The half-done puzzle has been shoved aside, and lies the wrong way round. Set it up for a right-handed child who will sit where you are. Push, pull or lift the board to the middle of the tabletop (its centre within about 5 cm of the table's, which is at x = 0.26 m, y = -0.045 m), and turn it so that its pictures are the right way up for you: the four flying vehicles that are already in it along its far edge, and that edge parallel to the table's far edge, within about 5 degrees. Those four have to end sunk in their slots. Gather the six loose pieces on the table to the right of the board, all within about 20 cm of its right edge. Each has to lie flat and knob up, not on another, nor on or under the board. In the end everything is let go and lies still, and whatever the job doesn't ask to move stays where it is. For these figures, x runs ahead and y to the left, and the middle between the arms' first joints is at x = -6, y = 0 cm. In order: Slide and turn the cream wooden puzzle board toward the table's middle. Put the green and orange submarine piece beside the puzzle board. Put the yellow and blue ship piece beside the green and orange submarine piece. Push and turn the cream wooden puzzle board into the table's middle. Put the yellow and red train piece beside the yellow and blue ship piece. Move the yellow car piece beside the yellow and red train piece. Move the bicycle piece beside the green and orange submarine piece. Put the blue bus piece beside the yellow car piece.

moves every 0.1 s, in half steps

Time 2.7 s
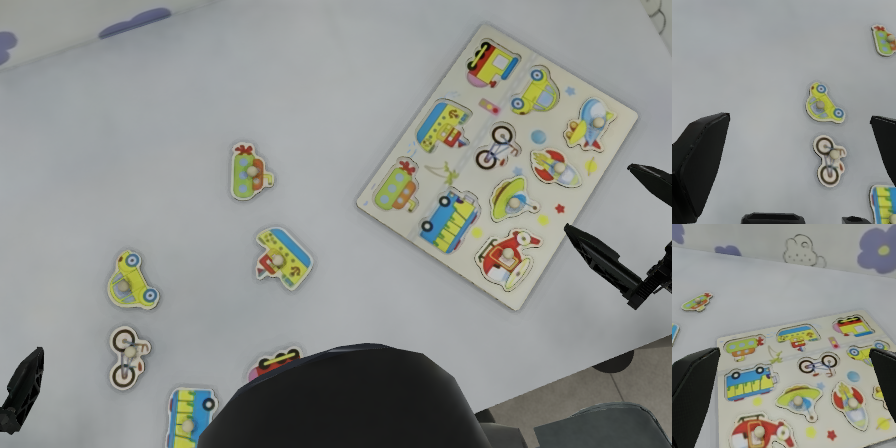C576 R562631290436529571575506565082e574631217 L427636256507561579600494496082e444633199

R506506502498502499500 L521508513500506500495
R508514506495502496500 L541514527500514500495
R516524509492504494489 L575526548499526502488
R521530513490504492489 L598534562497534503490
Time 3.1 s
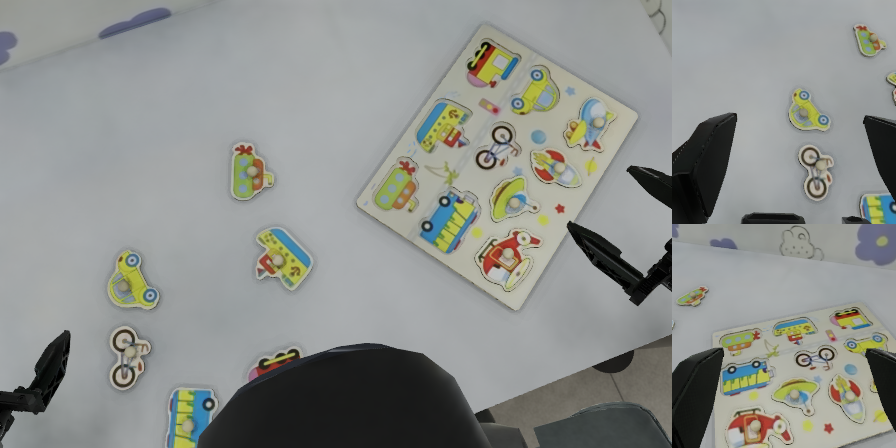C576 R563634291438532571576507564075e574631218 L435639262515560579599494486071e445635203

R528540516487506488483 L619544575497542503484
R534548518485508485488 L624548577496544505488
R539556520481510483481 L629550577497546503483
R543560522481510483486 L629548577496546505489
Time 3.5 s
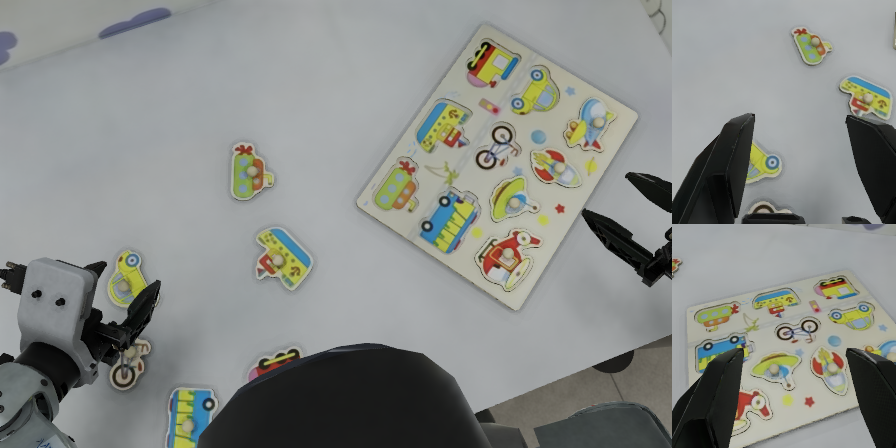C576 R569642294444544570580507560052e577630220 L456646276534561572592494461050e448640213

R545562523481510483480 L628548578496544505483e517510570
R545564523479510483486 L626550578497544507488
R545562523480510481480 L634552574497548503483
R545562523480510481486 L633552576498548504489
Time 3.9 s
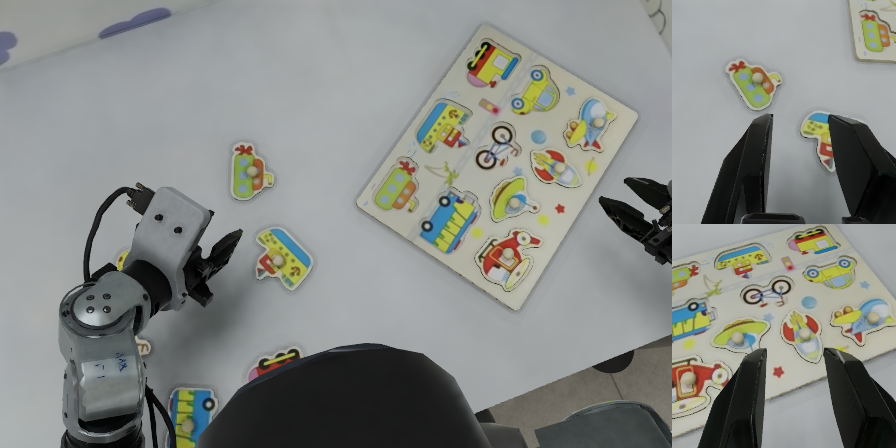C576 R576652298452557567584506555027e579630225 L477653290549563560579496439029e452641227

R544560520482510482481 L629550577498546504484
R544558520482510482487 L627550576500544506489
R537548515485508485490 L619550575500542506487
R531540513486506486495 L615548573501542507492
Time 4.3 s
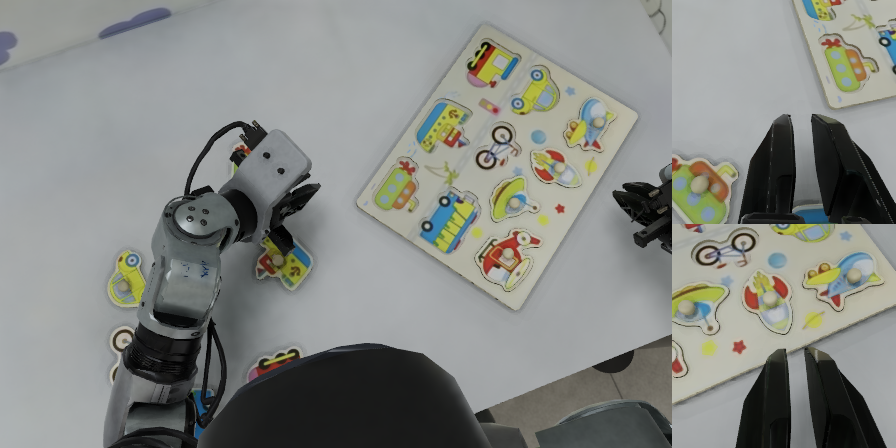C576 R582662301461568563587504550007e580629230 L498661304562564545561497421009e460638241

R524528510491504490492 L590540559502534505489
R522522509493502491495 L571532544502528505494
R515510506497502492500 L538518524503516503500
R508502506498500495500 L519504512504508502500
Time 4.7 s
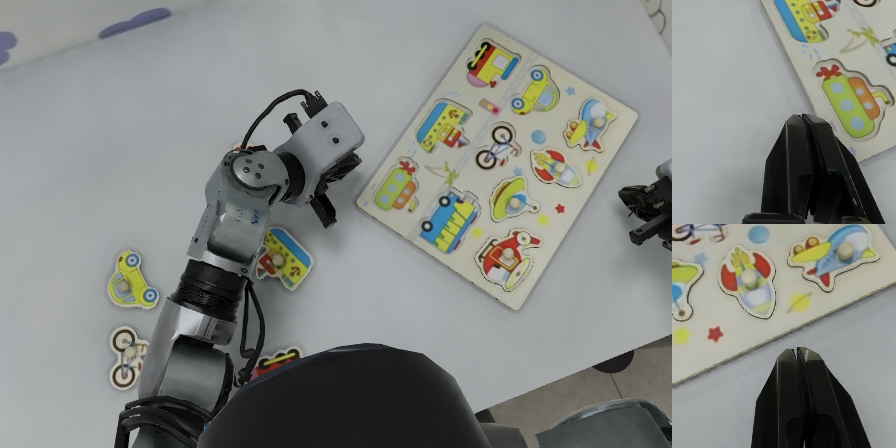C576 R585666302465572560588503548000e581629233 L508667310566565536550497414000e468633250

R505496504 L507494505
R503496503 L507488505
R505496504 L507488505
R503494503 L507488505
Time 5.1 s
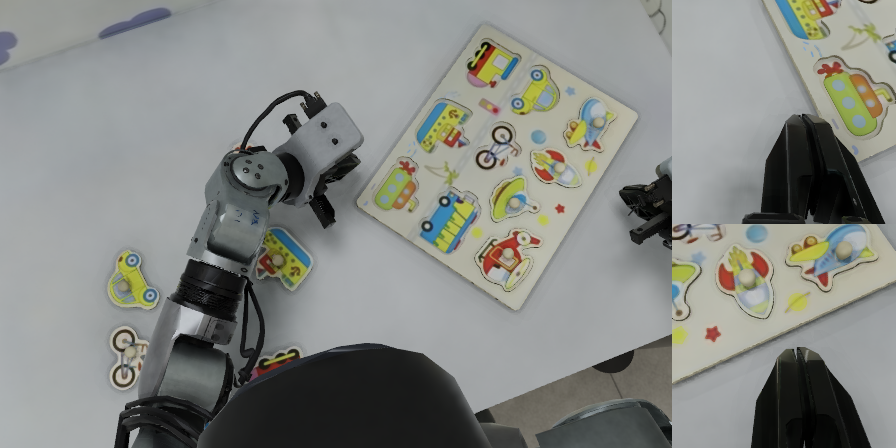C576 R585666302465572560588502548000e581629233 L508668311566565536550497413000e468633250

R503496503 L507490505
R501496503 L505490504
L503494503
L502496501
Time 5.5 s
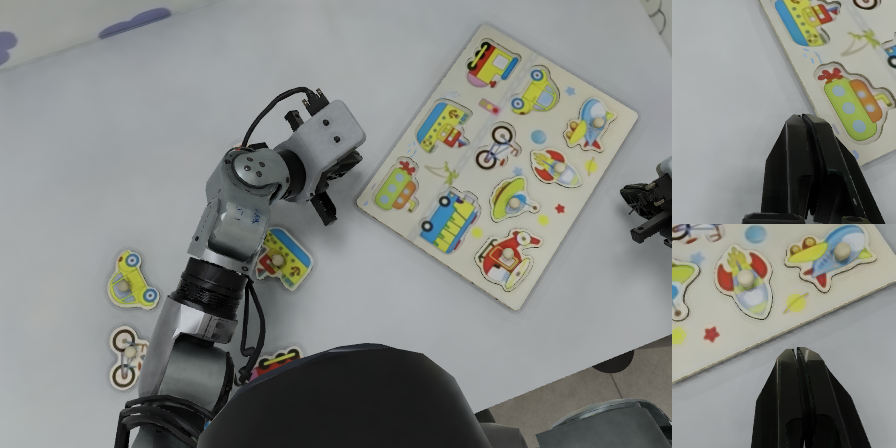C576 R585666302465572560587502548000e581629233 L509666311567565537549499413000e468633251

hold
hold
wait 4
R497518503 L508518501
R492534508 L516534504
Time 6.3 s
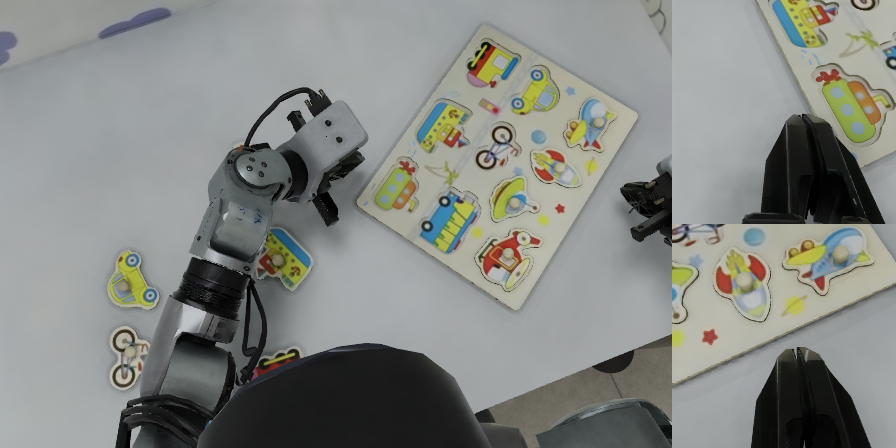C576 R585666303465572560587501548000e581629234 L510667311567565536549499413000e469633251

R491552507 L519550506
R491560505 L514556508
R493550501 L508546506
R494540500 L503536503
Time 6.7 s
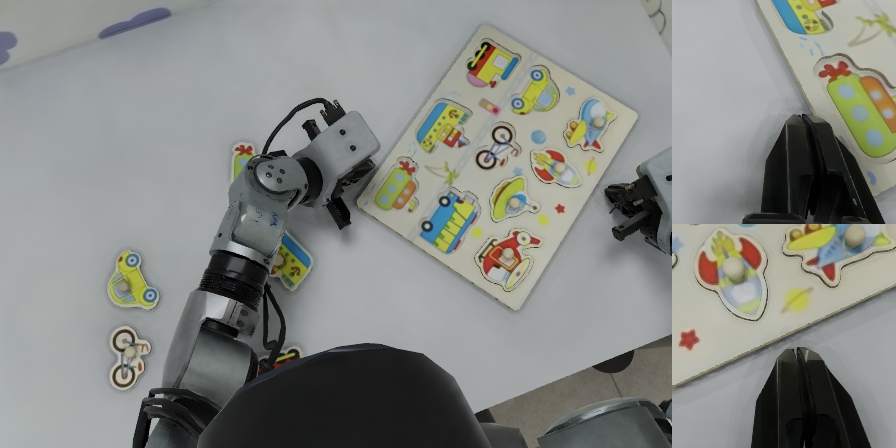C576 R584674305466572561588501548000e579632236 L513675312567565536549498413000e473632252

R492524499 L500520500
R491514501 L503508497
R488506504 L505504493
R485504505 L508504490
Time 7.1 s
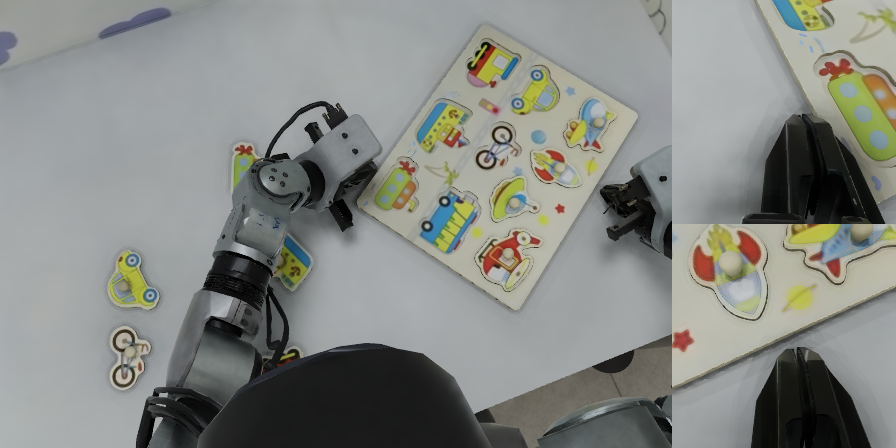C576 R583675305466572560588501548000e578632237 L514676312567564537549499413000e474633252

R479504513500496500500 L500504478497508503500
R476506522500492500500 L493504465496514505500
R473506528500486500500 L487504452496522505500
R474506531497484501500 L489504443496526505500
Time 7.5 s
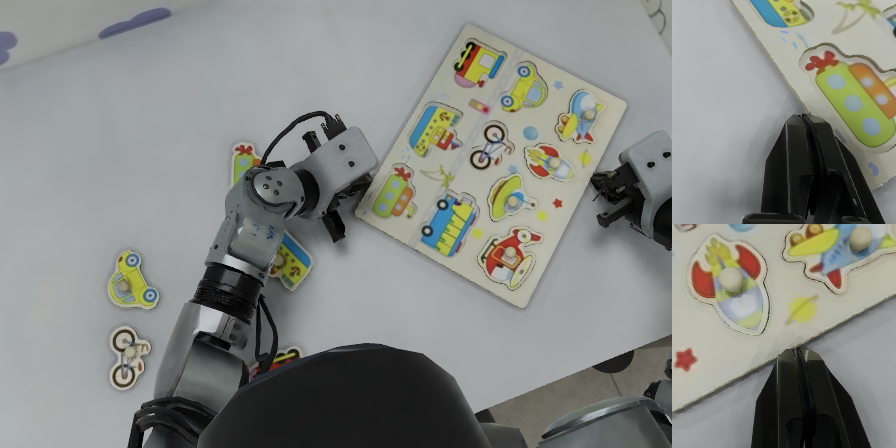C576 R581675310464572560586500552000e577632241 L512676307568566531542500409000e470635249

R471506529497482501500 L491504438496528505500
R469508528497482501500 L494504437496528505500
R466508525497480501500 L499504435496528505500
R463508526497480501500 L501504435496526505500
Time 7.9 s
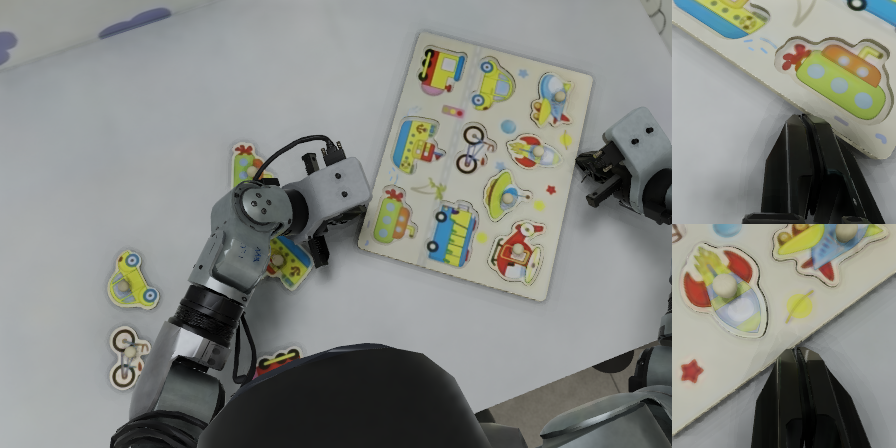C576 R576675316458572556580500560000e577631248 L510676297570569519527500404000e465637245

R460508523497480501500 L504504432496526505500
R459508522497480501500 L504504432497524503500
R457508519498478499500 L508504434497524503500
R456506519498478499500 L512504434497524503500
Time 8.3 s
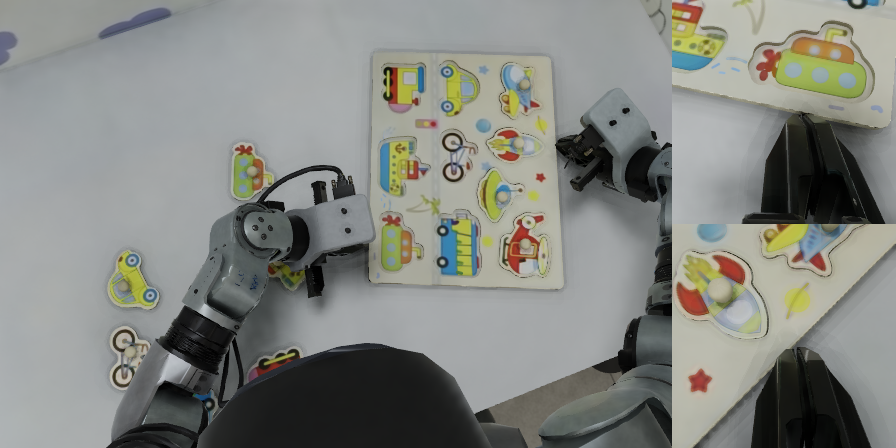C576 R570675321452572551574501568000e574630255 L511676287570571509512500401000e461639241

R455506516498478499500 L513504436497522503500
R453506515497480501500 L516504435497520501500
R452506511497480501500 L520504437497520501500
R451506508498478499500 L523504438498520499500
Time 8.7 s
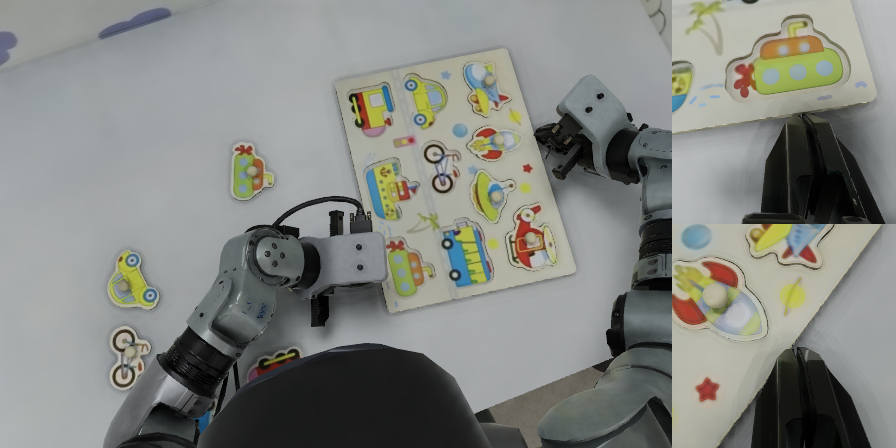C576 R564675324448572546566501575000e572629260 L514676277570572499499500400000e459641237

R448506507498478499500 L524504441497518501500
R444506505497478501500 L529504440498518499500
R444506501497478501500 L531506441498516499500
R442506498497478501500 L534506445498516499500
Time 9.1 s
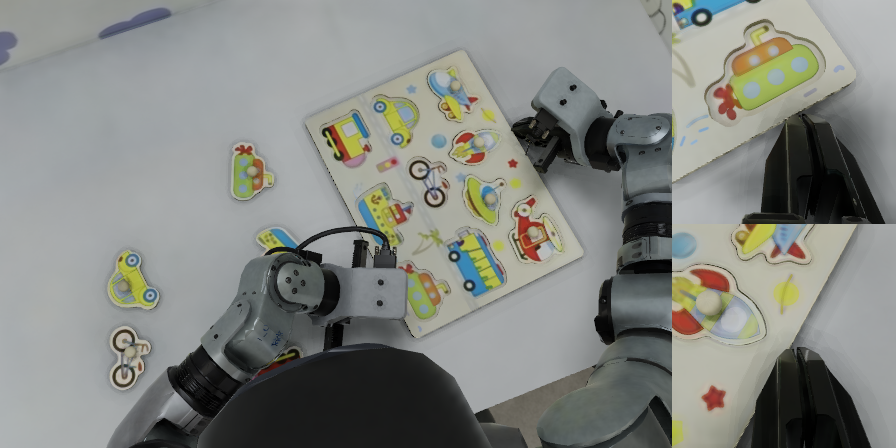C576 R557675326443572540558500581000e569629264 L519676267569572491488500401000e460642235

R445506497497478501500 L535504452498512499500
R448506496497480501500 L535506456496512498500
R461506495499484502500 L526506468496506498500
R468504493499488502500 L518506477498504499500
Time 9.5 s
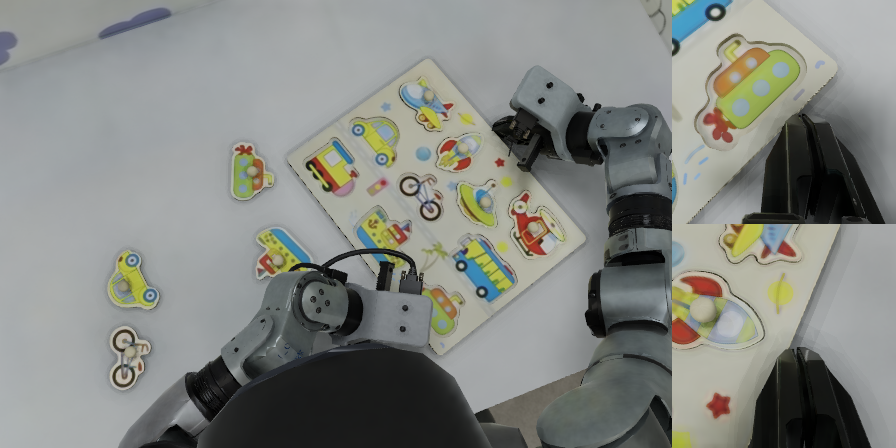C576 R551675326440572536552500586000e567629265 L524676261569571486481500402000e462643234

R476504495497492501500 L508506486
R479504493497494501500 L505506489
R483504495 L501506492
R483504495 L500506494
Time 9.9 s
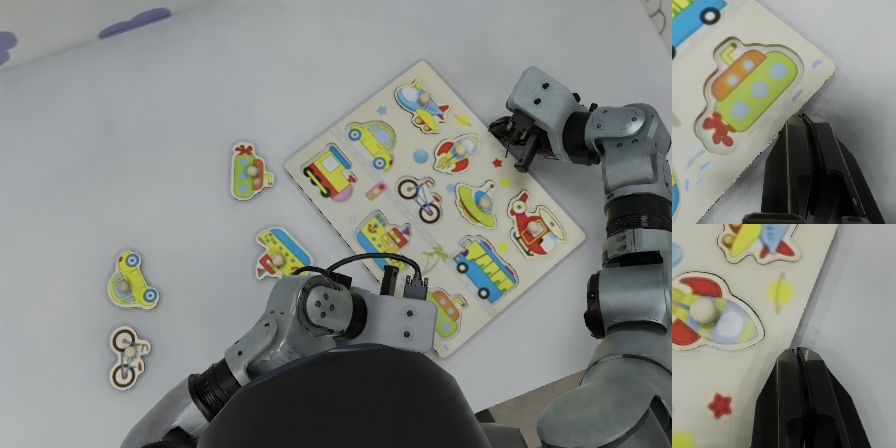C576 R550675325440572535551500586000e567629265 L524676260569571486480500402000e462643234

R484504496 L502506494
R484504496 L502506494
R486504497 L500506496
R491504496 L497504497
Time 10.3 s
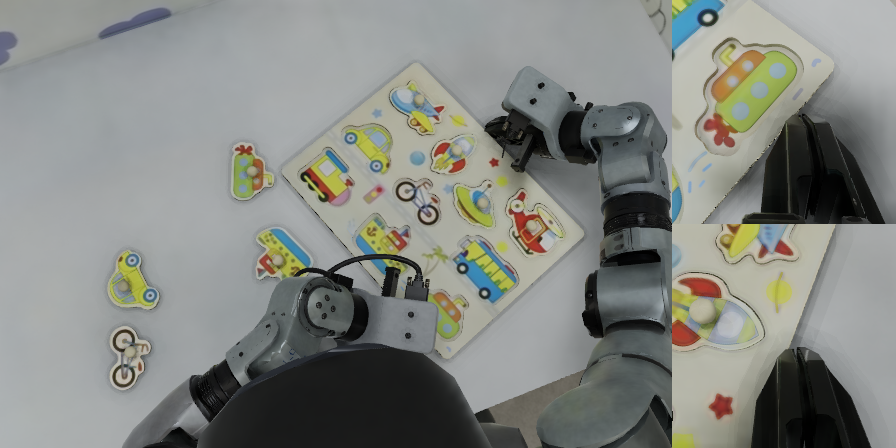C576 R549675326439572534549500587000e567629265 L525676260569571486480500402000e462644234

R495504496 L497504497
R497504497 L496504498
R499504497 L496504498
R499504497 L496504498
R499502497 L498504499
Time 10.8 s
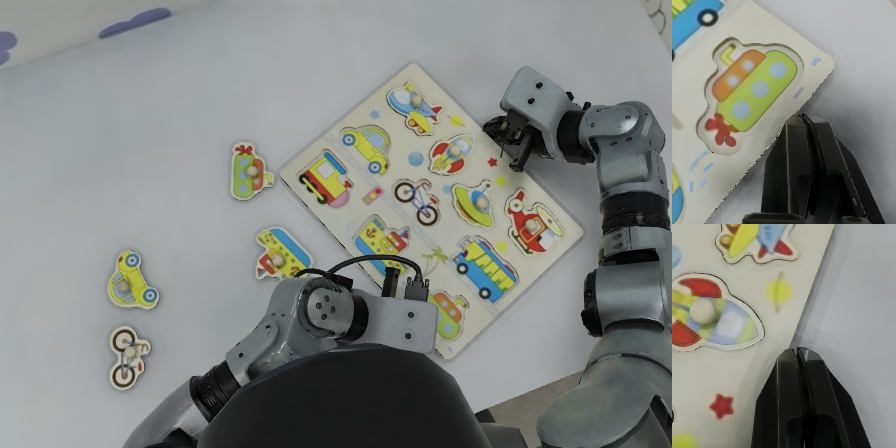C576 R549675326439572534549501587000e567629266 L525676260569571486480500402000e462644234

R501502498
L498504499
L498504499
L498504499
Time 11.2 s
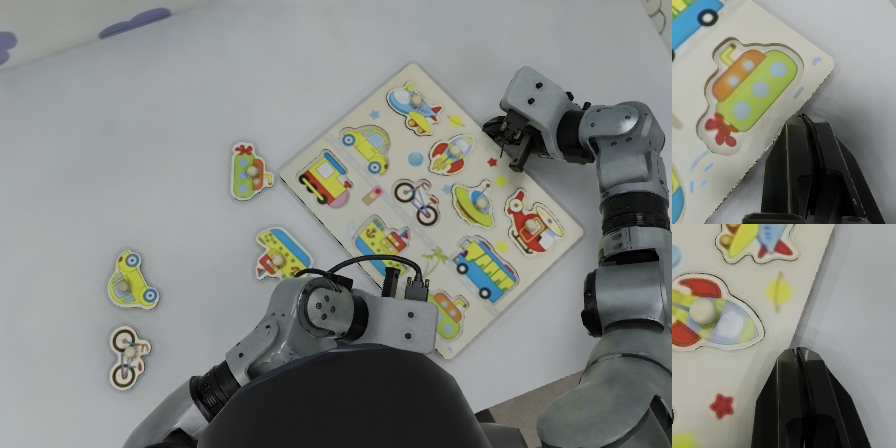C576 R548675326439572534549501587000e567629266 L525676260569571486480500402000e462644234

L498504499
L498504499
R504496502 L495496496
R506488502 L492488494
R509480504 L492470492
R512472507 L495454496
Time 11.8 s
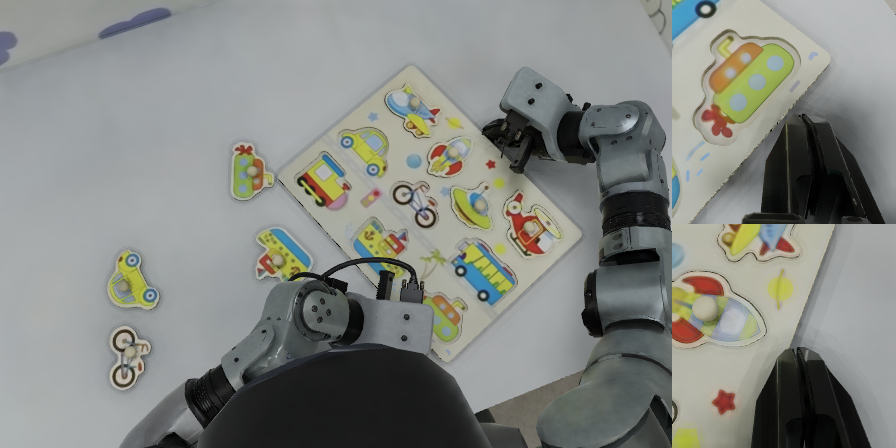C576 R548675324438573531548504588000e567629265 L523675259568572485482497402000e461643233

R508448512 L481426505503494497500
R502424516507500499500 L459410511503486497500
R459418511509498499514 L416424520503470497500
R421424502509496499513 L391444524502460494500
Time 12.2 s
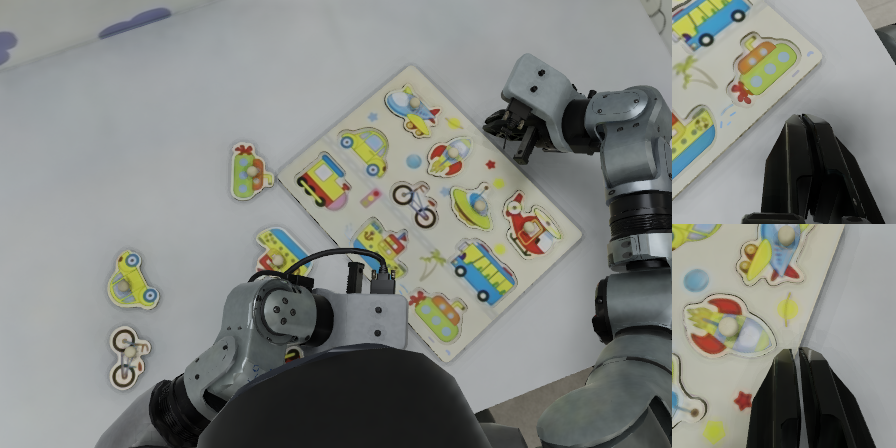C576 R545667323438573529547505588007e568629264 L513664260569572494494497400000e455641231

R385450490509494499531 L369468530503452497500
R378470487508494497522 L369470535506452496500
R377488484506494496517 L367474538510452497500
R381490485507494494507 L364474541510452496500
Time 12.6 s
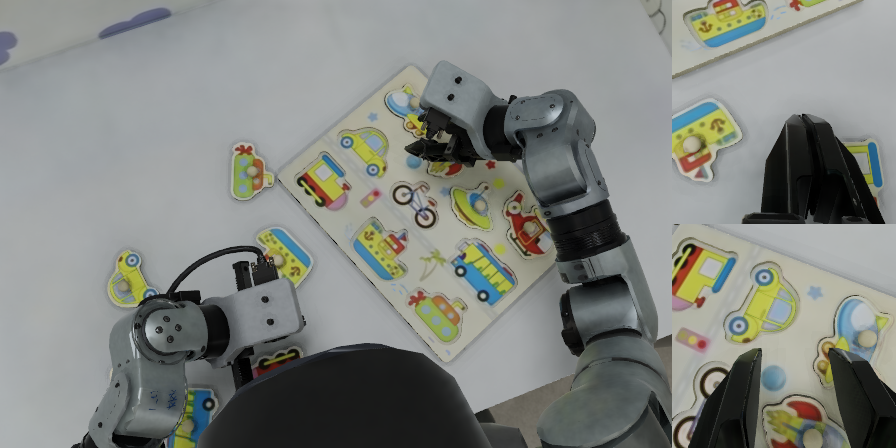C576 R522664319436573525542506591037e561634263 L490662264568572514525495403000e445638218

R381494485509494495500 L361476543510452497500
R381494485509494495500 L357476543509450499500e472468458
R379496485509494495500 L356478540509450499500e474468470
R381496485508494492500 L355480538509450499500
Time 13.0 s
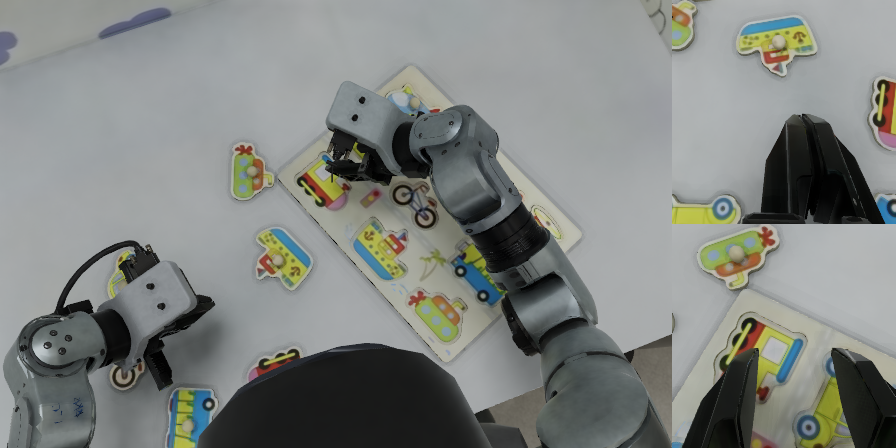C576 R498665313435573521536505593039e549636265 L466661269560572534553496415000e441633210

R389500487508494492500 L358480539509450499500
R396502490507496494500 L357480537506450500500
R422502496507498494500 L385482528506460500500
R445498503508498497500 L411484522506470500500
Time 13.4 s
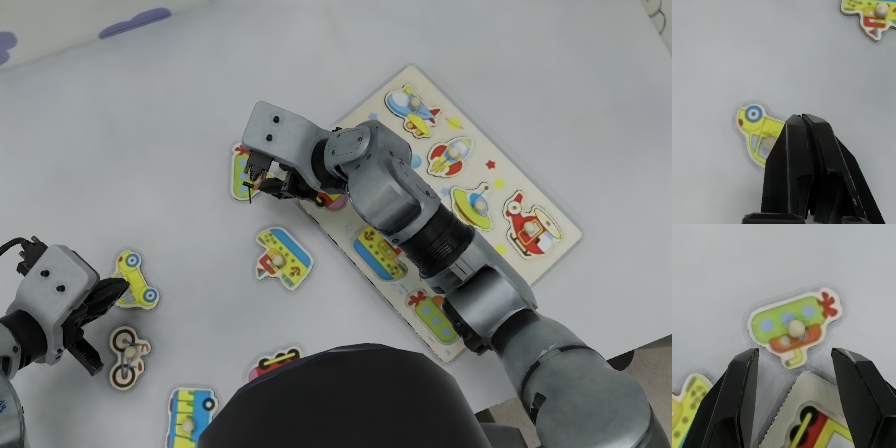C576 R481666309436575518533505594039e537635267 L445660274549572550574497433000e440631209

R477494510508500497500 L452486513506486500500
R490490513509500499500 L475484509506494502500
R498486516509502499500 L491484507
R498484516511502500500 L495484507
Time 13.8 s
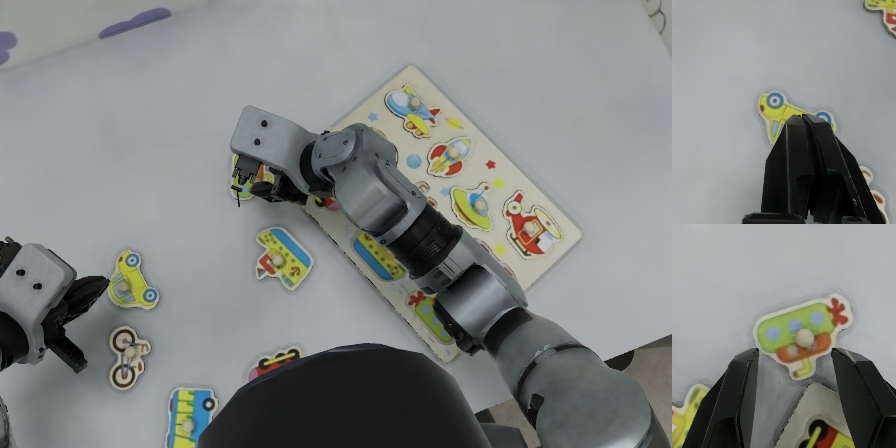C576 R479668309437576518532505594039e535635267 L441660274546572552577497436000e439631210

R498484516509502499500 L495486507
R498484516510500502500 L495484507506502502500
R497488512506500500500 L497488507
R499492508 L498492504
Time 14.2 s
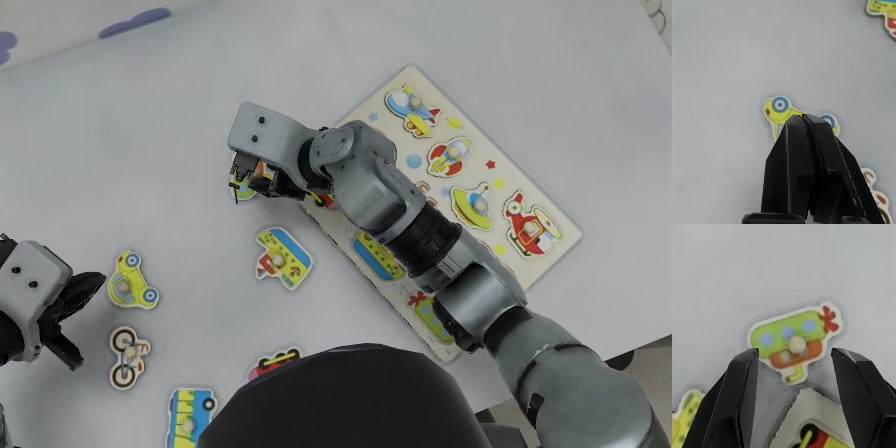C576 R478666310437575520532502595039e534634267 L440658275546571553577499436000e439630210

R501496507
hold
hold
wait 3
R495514502
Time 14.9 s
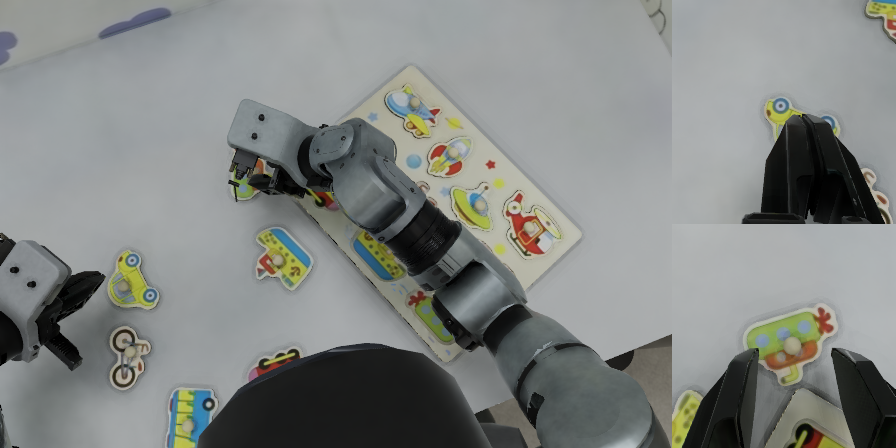C576 R479666311437575521533501594039e534634267 L440658275546571554577499436000e439630210

R487528505
R485538505499500502492
R484542502499500502492
R489534500499500502494
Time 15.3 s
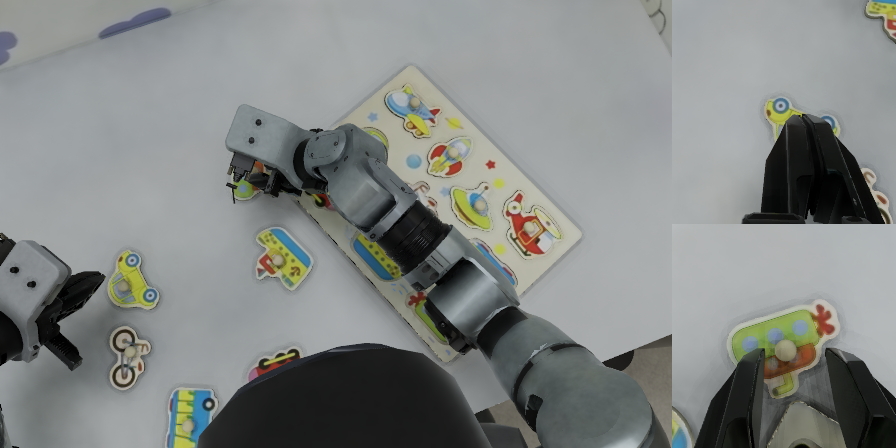C576 R477672312438576522533500594032e533634267 L440658275546571554577499436000e439630210

R490528498
R491512496498498504469
R492504494498498504470
R496504494497500501483
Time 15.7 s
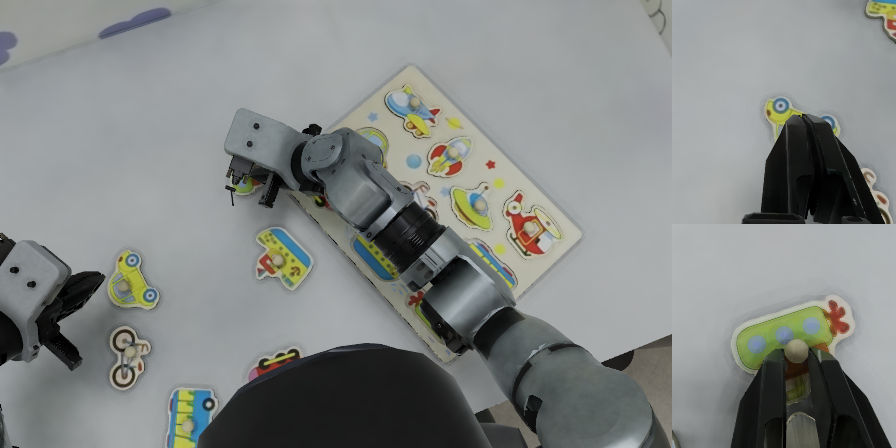C576 R476674313438575522533499594012e532634267 L440658275546571554577499436000e439630210

R497504492497500501490
R499504493496500500490
R499504493496500500490
R499492493
R499478493
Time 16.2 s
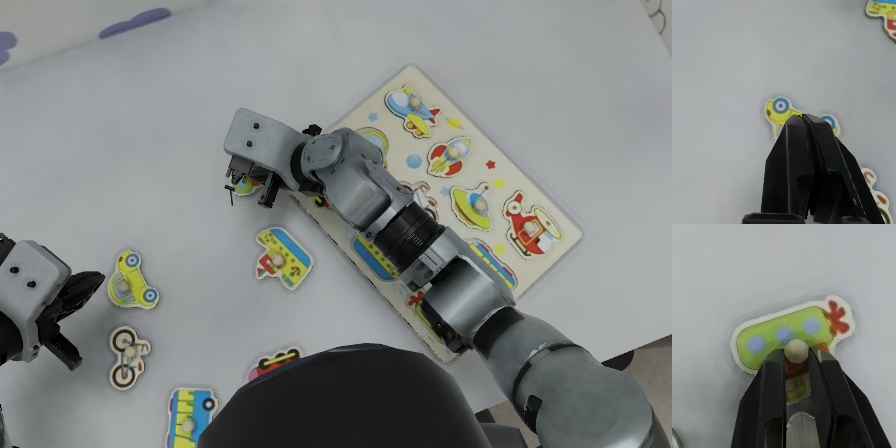C576 R476674312438575522534501594012e532634267 L440658275546571554577499436000e439630210

R498462495
R496450500
R498464504
R499480502
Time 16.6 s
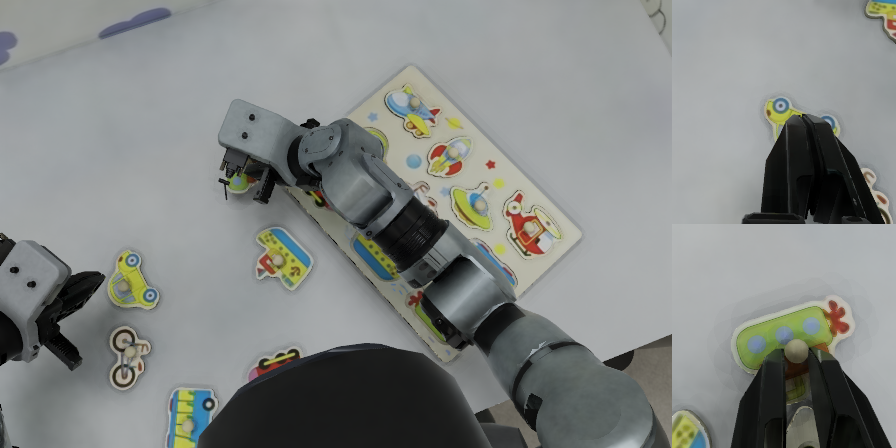C576 R476668311437575520534503594011e532633268 L440658275546571554577499436000e439630210

R501492503
R498494504
R500496504
R500494504
R501496503
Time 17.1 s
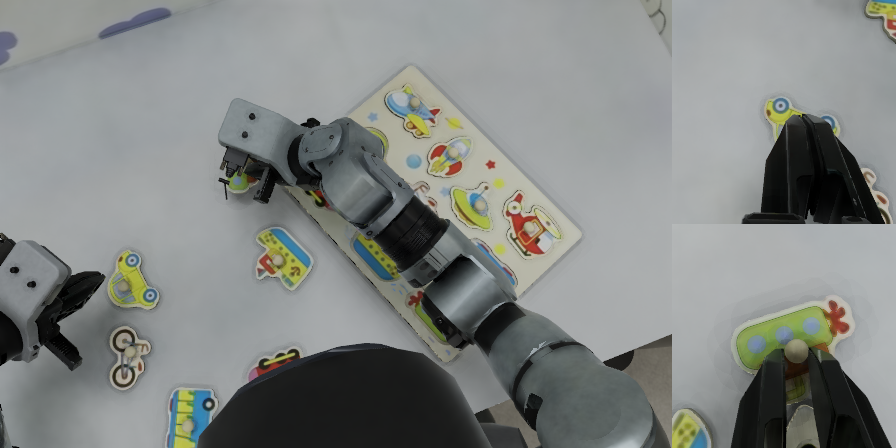C576 R476668312437575520533502594011e532633268 L440658275546571554577499436000e439630210

R499496502
hold
hold
hold
R518492508502504501490
